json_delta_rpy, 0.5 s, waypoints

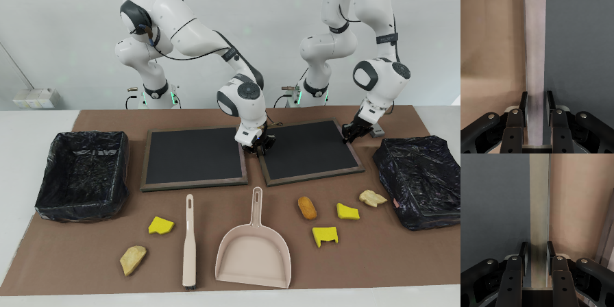R 443 83 24, -3 21 -98, 15 -97 -21, 25. L 384 457 24, 5 -18 -98, 15 -97 18, 25. Camera 1092 -55 889, -60 1 -80, 2 100 0

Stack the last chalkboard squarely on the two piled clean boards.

{"right": {"position": {"x": -2.3, "y": -19.9, "z": 40.9}, "rotation": {"roll": -2.4, "pitch": 0.3, "yaw": -0.5}, "grip": 0.00}, "left": {"position": {"x": -0.7, "y": -18.7, "z": 45.9}, "rotation": {"roll": 2.5, "pitch": 1.3, "yaw": -0.4}, "grip": 0.00}}
